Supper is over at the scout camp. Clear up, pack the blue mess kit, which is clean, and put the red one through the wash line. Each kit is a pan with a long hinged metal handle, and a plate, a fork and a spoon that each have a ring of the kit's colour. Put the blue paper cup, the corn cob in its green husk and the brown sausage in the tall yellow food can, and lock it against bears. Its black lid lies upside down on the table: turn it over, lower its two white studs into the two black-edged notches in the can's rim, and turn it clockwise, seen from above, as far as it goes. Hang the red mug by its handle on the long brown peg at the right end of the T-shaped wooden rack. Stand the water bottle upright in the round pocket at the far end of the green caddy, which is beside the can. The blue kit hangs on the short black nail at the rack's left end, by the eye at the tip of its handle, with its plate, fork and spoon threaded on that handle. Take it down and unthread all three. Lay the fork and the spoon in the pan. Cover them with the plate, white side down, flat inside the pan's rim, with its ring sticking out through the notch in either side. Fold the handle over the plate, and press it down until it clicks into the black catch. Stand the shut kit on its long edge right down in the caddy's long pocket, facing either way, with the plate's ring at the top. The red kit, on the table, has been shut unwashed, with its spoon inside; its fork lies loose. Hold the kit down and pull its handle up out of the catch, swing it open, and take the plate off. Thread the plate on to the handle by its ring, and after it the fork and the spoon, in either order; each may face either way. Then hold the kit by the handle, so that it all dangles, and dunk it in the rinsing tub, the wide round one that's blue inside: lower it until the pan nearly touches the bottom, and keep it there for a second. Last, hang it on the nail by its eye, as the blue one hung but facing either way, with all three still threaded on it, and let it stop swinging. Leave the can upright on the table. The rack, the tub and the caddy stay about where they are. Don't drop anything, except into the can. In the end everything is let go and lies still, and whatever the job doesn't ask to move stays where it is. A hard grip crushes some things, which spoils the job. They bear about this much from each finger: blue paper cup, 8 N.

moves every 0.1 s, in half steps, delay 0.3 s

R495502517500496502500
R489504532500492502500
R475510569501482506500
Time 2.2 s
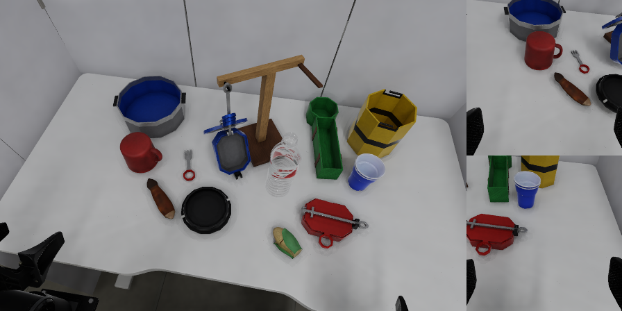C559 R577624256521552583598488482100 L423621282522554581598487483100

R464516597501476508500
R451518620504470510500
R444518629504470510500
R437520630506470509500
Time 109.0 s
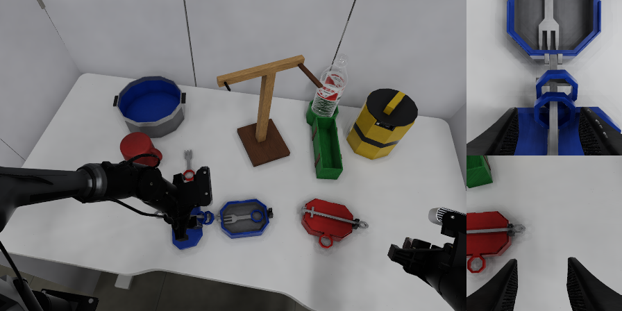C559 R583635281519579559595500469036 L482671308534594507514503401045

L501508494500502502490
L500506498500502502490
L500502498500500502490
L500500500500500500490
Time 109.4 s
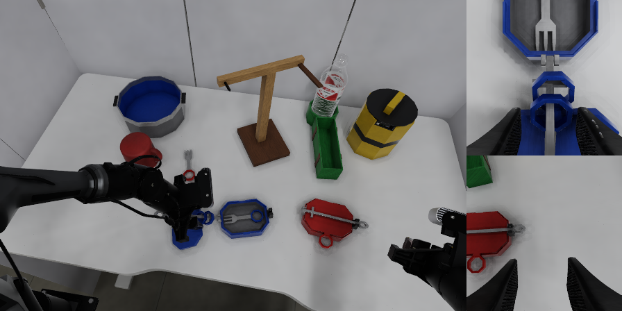C559 R583635281519579559595500469036 L482672307534594507513502401040

L500500500500500500490
L500500500500500500495
L500500500500500500495
L500500500500500500495
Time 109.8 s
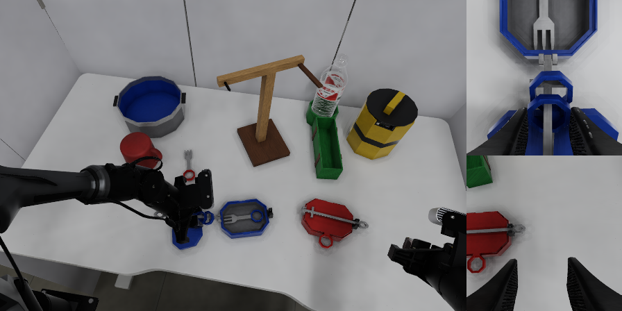C559 R583635281519579559595500469036 L482672307534594507513502401031

L500500500500500500505
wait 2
L494492501498500498500
L490484502497500496500
L482482501492496489500
L477480498487492484500
L472480492482488479500
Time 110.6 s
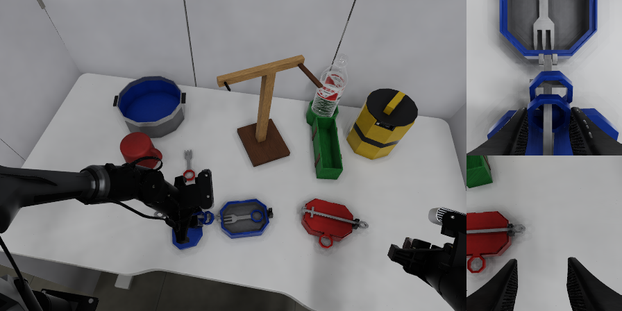C559 R583635281519579559595500469036 L482672307534594507513503401031

L470478489480486475500
L470476489477486473500
L470474489477486471500
L470474489477486469500
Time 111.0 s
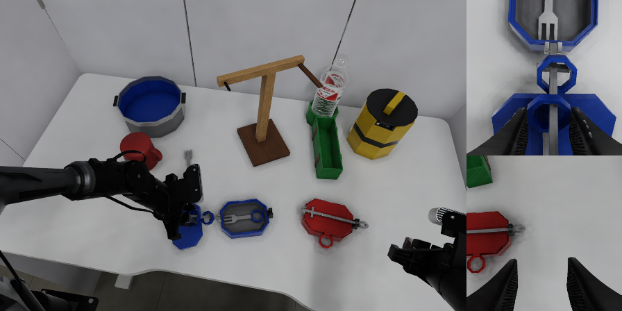C559 R583635281519579559595500469036 L478670307541591503517495402031

L470474489479486469500
L474472488479486469500
L476472490481486471500
L482476491484490476500
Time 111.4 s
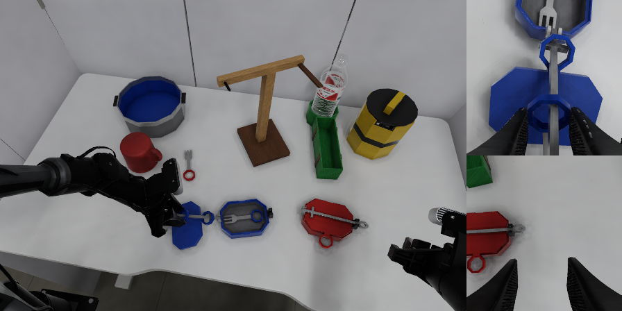C559 R583635281519579559595500469036 L472668306553585496525480405031

L488478492488492480500
L495482495494496487500
L501486494496498490500
L503488495497500492500
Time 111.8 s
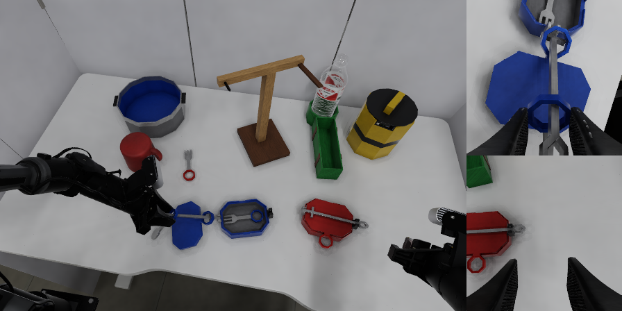C559 R583635281519579559595500469036 L467666305563577493530468410031

L505488495499500494500
L505488495
L506490497
L504492497
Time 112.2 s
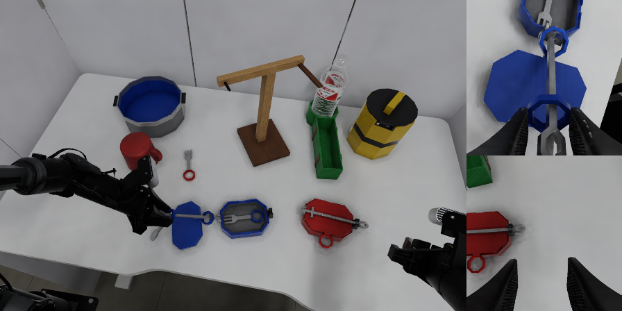C559 R583635281519579559595500469036 L466665304566575492529465411031

L502494498
hold
hold
hold
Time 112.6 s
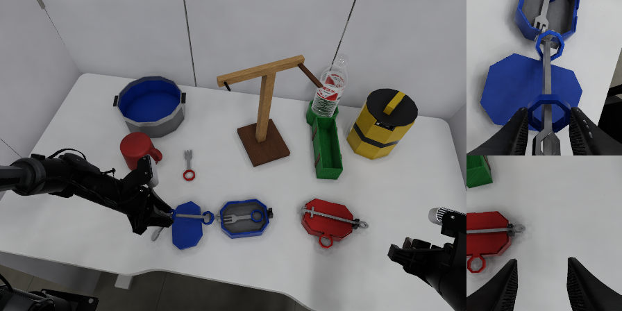C559 R583635281519579559595500469036 L467664304567574492529465411031

hold
L492500501496500501500
L486500502494500503500
L478496502494500503500
L472492501
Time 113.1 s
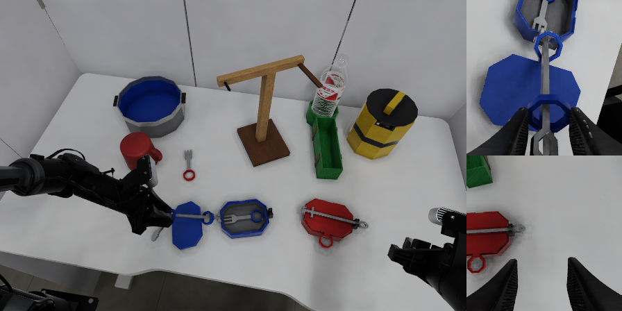C559 R583635281519579559595500469036 L467664304567574492529464411031

L468486501
L468484501
L465484498
L463484496
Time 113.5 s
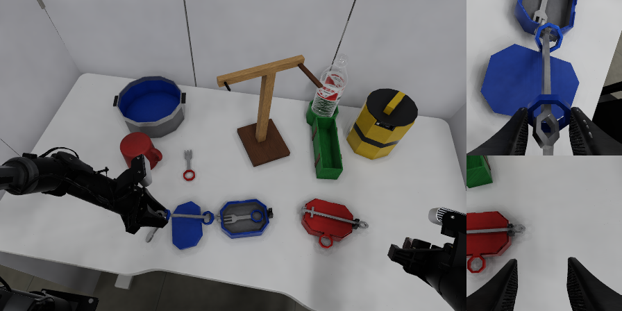C559 R583635281519579559595500469036 L463663303567574490529462412031

L461482498501502504500
L460478501501504506500
L480470526506508513500
L500462549513514520500
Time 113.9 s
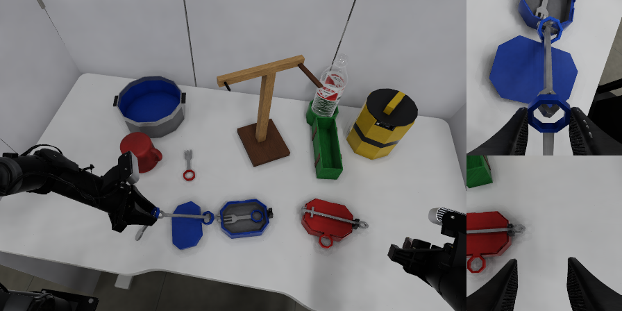C559 R583635281519579559595500469036 L458660303567573491529462412031

L529464566516516524500
L552472568514516526500
L571486561512514524500
L581500558510512525500
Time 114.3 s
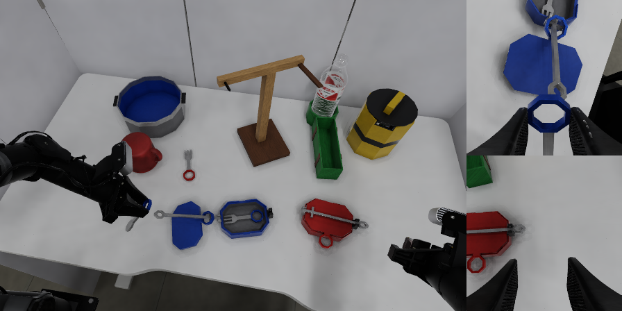C559 R583635281519579559595500469036 L455655308562578491527468409031

L589510550512510522500
L595516545512508522500
L610518538515508520500
L623520532517508519500
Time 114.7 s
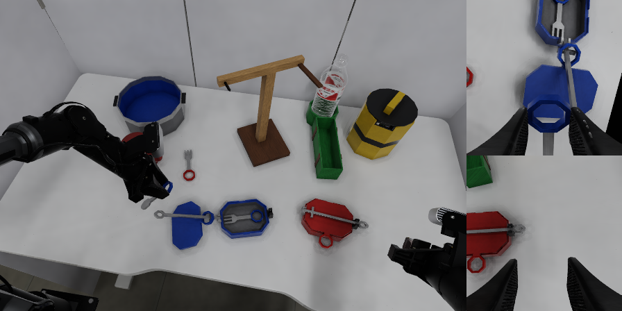C559 R583635281519579559595500469036 L467652316551585490520476405031

L624520524519506517500
L621518518521504515500
L609516510520502513500
L604516505518500511500
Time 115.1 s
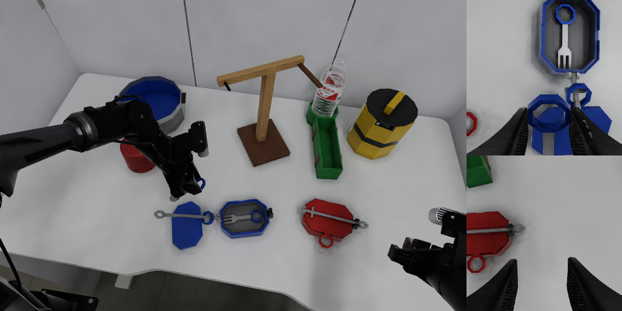C559 R583635281519579559595500469036 L485655319540591490515483403031

L593520497516500510500
L584524490515498508500
L566528485513498508500
L554528485511498506500
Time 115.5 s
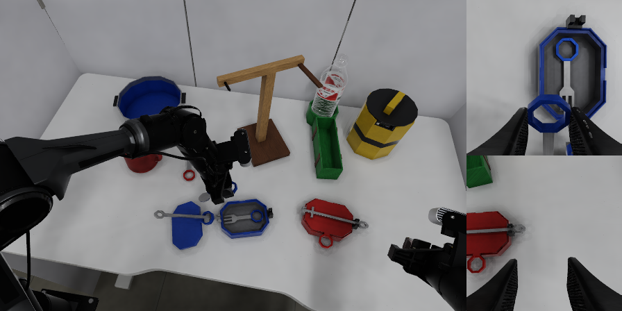C559 R583635281519579559595500469036 L501659319531595496513492401031

L540528485509498507500
L532526487509498505500
L527524489509498503500
L523520492507500503500
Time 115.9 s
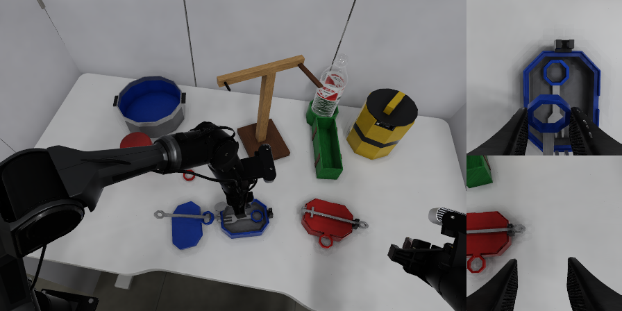C559 R583635281519579559595500469036 L510664314524597499513496401031

L520512499506500501500
L517506503506500499500
L515504506
L515504506
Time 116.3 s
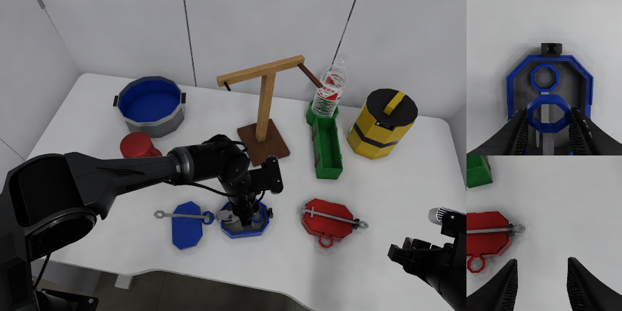C559 R583635281519579559595500469036 L511668311520598501513498401031

L515504506
L515504506
L513502504
L511500504
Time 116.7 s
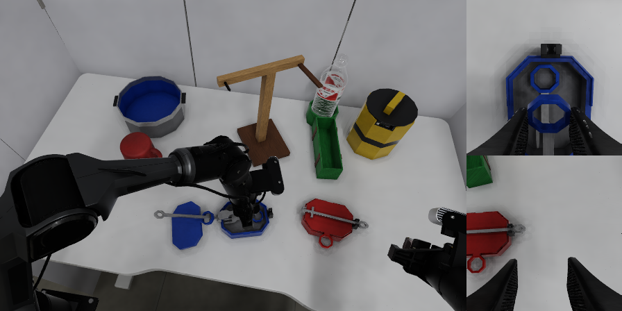C559 R583635281519579559595500469036 L512668311520598501513498401031

L507500505
L505498503
L500496502
L498496502
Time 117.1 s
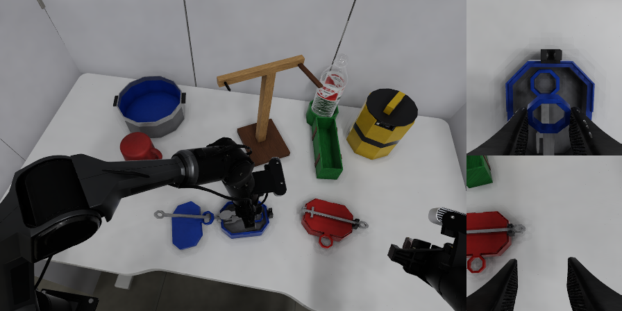C559 R583635281519579559595500469036 L513669311520598502513499401031

L498496502
L498496500
L498496500
L498496500
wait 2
L506510499499500496500
L512522496499498494500
L512532496500498500500
L505542491497498509500
L500546490495498517500
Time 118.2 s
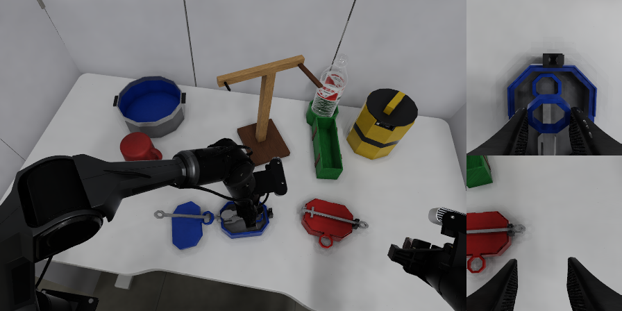C559 R583635281519579559595500469036 L514669312522598503513500401031

L499542492495500521500
L495534495495500521500
L493530493495500521500
L493522493496500515500
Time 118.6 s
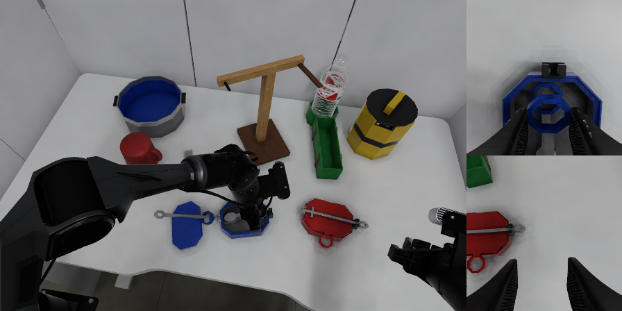C559 R583635281519579559595500469036 L516674312519598503514501401031

L495514493495500509500
L495510493497500505514
L495510493497500505508
L497510492
